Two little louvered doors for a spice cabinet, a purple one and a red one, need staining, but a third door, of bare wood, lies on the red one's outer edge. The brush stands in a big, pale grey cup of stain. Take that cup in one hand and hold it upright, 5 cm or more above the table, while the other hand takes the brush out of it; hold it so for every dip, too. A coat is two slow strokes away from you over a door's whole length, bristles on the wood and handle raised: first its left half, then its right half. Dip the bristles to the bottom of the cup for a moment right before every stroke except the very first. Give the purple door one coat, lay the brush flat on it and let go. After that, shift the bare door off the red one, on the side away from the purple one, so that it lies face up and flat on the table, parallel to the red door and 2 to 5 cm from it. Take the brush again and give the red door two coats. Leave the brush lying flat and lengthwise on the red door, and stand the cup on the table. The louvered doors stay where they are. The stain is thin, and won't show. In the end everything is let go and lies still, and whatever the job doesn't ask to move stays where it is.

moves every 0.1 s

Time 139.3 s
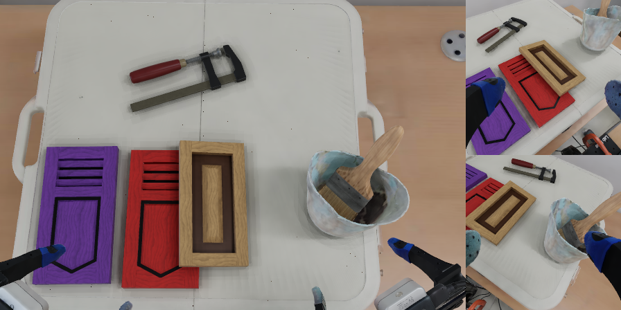C570 R531659273456539581585490551094e556622179 L462657270558537573579498438093e422621182

R508504504496504502493
R516506508493507504493
R524509513491510505486
R528511515489512506489
R530511516489512506484e510505516
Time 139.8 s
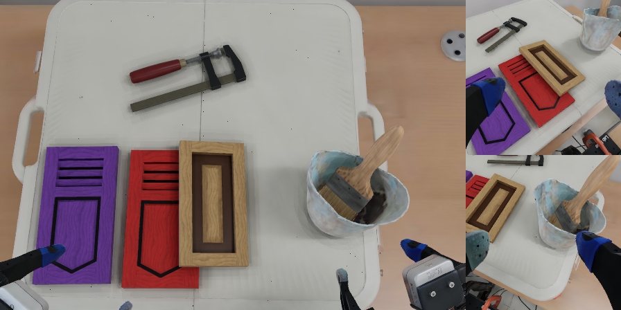C570 R539664276463547580592508538075e556624182 L462657270558537573579498438093e422621182

R530509517489512506489e512504517
R530510516488512506484
R530510517489512506489
R531510518489512506484
R531509518489513506489
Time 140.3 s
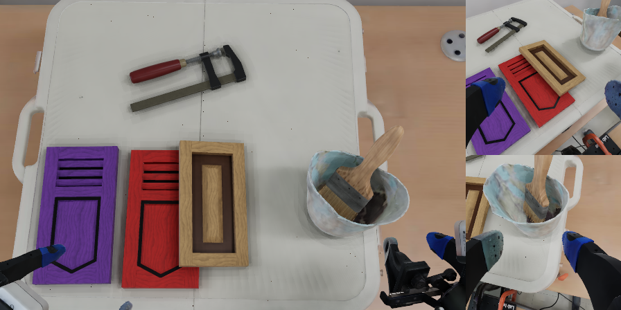C570 R553671283473560575595527513050e560627191 L462657270558537573579498438093e422621182

R526509523490511505484
R520510525492509504489
R514507524494507504494
R506505520497504502500
R501502518
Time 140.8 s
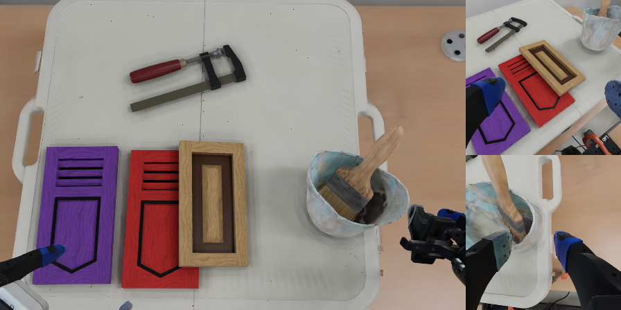C570 R559676292477567571594534497038e561631203 L462657270558537573579498438093e422621182

R498502515
R499502512
R499502509
R498501508
R499501508
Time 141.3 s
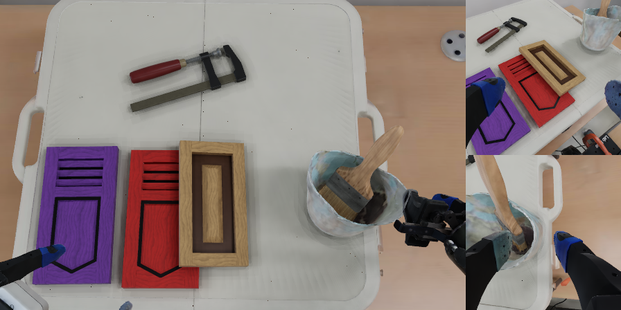C570 R559677297478567571594534498038e561632208 L462657270558537573579498438093e422621182

R499501509
R499502508
R500500505
hold
hold
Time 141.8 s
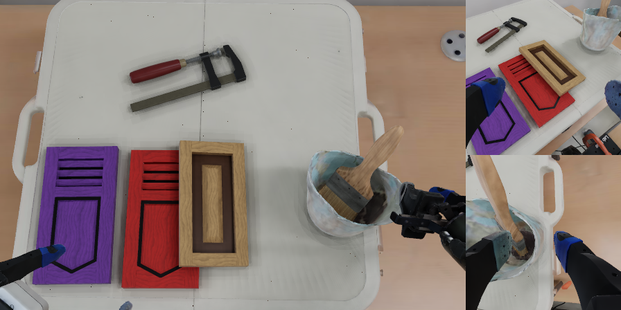C570 R558677299478567571594534498038e560633210 L462657270558537573579498438093e422621182

hold
R499506500
R497513498499501500500
R494517497
R494517498 Le492495503
R495517499 Le490495504
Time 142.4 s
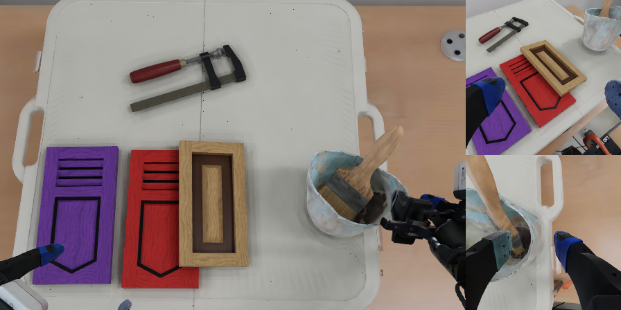C570 R557684298479568570594534496038e558635210 L462657270558537573579498439093e421620182

R495517498
R497510499500501500463
R498503500500500500463
R500499501500500500478
R501500500500500500495
